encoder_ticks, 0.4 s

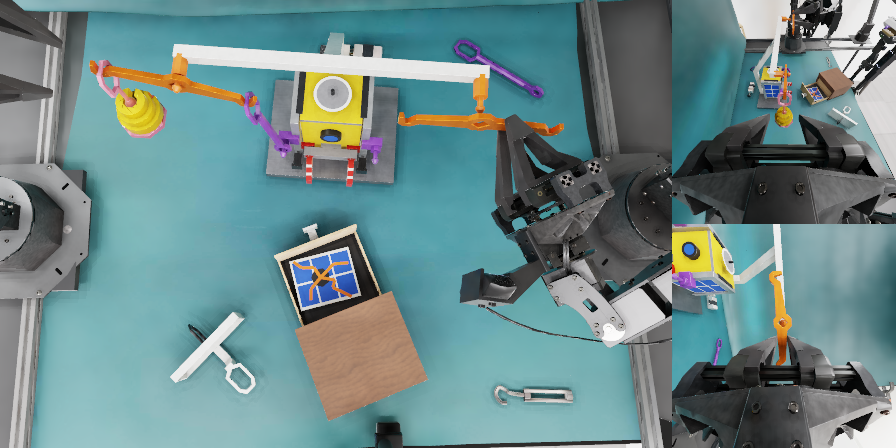R joints 37 -10 47 -83 101 41, 38 -185 283, 91 42 3, 0 -7 100, 16. L joints 90 -46 43 120 -95 -92, 114 290 308, -6 -86 -51, -100 6 2, 49. Camera -150 0 778, 20 -1 -98, -2 -100 0
2464,1936,2582,1100,3196,2517,16,3071,1528,2533,3415,963,1003,49

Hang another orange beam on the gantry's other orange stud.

2444,1919,2596,1087,3183,2512,0,3071,1528,2533,3415,963,1003,50
